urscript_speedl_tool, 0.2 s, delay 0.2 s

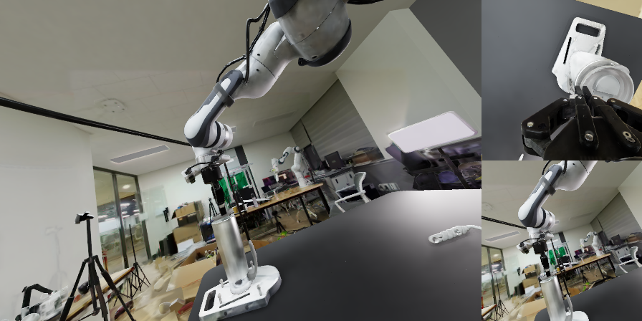R -85 45 533, 0 100 -1, -28 1 96, 3. Camera 330, 7 -21 97, 95 32 0

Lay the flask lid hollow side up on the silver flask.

speedl(in_tool([0.000, 0.000, 0.000, 0.00, 0.00, 0.00]), a=5)
rq_move(250)
